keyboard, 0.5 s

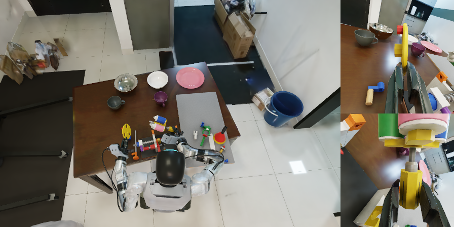R 17 1084 534, -40 29 87, 43 -78 46, 27. L -256 1070 466, 8 -6 100, 95 -30 -9, 6. Camera 1235, 0 86 51, 100 0 0

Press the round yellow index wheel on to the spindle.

R> x11 L> d65 r46 w37 i6 e3 j29 x6
